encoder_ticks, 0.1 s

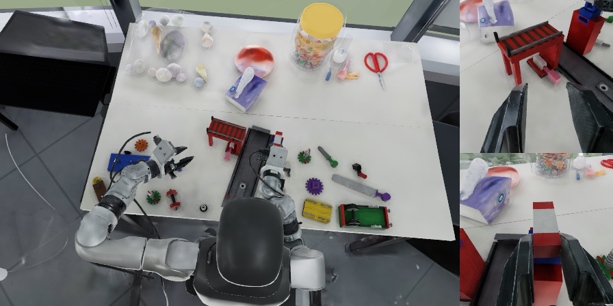R joints -29 -2 18 -32 33 56 -56, 357 -84 134, 95 -13 -27, -14 -99 -2, 20. L joints 3 99 -9 -14 -81 -6 -30, 296 178 158, 62 -69 -38, -74 -67 1, 31. Camera -41 37 993, 39 2 -92, 9 -100 2
1720,2020,2252,1679,2420,2688,1415,20,2082,3175,1943,1893,1131,1977,1702,31

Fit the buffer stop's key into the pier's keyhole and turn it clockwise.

1709,2069,2287,1721,2370,2664,1351,6,2082,3175,1943,1893,1131,1977,1702,32
